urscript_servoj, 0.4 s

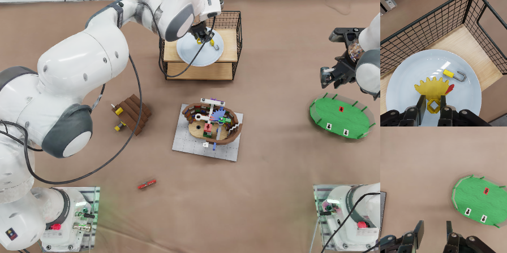R joints 24 -32 -7 -149 -3 120 21, 361 -408 281, 1 -1 -100, 0 -100 1, 34. L joints -52 34 13 -81 -9 130 -1, 587 10 236, 22 -15 -96, -58 -82 -1, 21. Camera -41 28 1065, 32 2 -95, -1 -100 -3
servoj([0.4260, -0.5525, -0.1193, -2.6005, -0.0545, 2.0874, 0.3590]) # right
rq_move(151) # right
servoj([-0.8995, 0.5921, 0.2272, -1.4159, -0.1509, 2.2676, -0.0159]) # left
rq_move(192) # left

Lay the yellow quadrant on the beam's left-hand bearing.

rq_move(150) # right
servoj([-0.9865, 0.3475, 0.2108, -1.7491, -0.1115, 2.3347, 0.0022]) # left
rq_move(254) # left
